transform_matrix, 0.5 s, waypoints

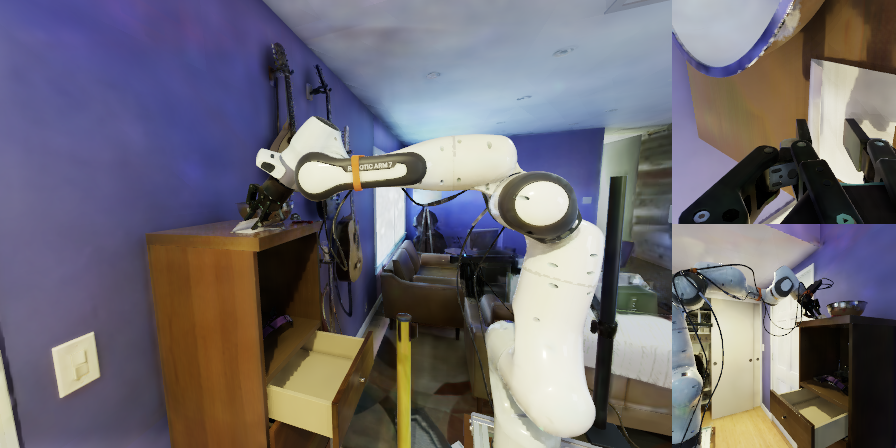R 658 21 628, 74 -1 -68, -68 -1 -74, 29. Camera 121 604 702, 43 -90 -12, -90 -42 -4
matrix: 0.000 -0.676 0.736 0.658 -1.000 -0.007 -0.007 0.021 0.010 -0.736 -0.676 0.628; gripper: 0.029

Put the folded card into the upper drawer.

matrix: -0.018 -0.657 0.754 0.665 -1.000 0.013 -0.012 0.020 -0.002 -0.754 -0.657 0.631; gripper: 0.000
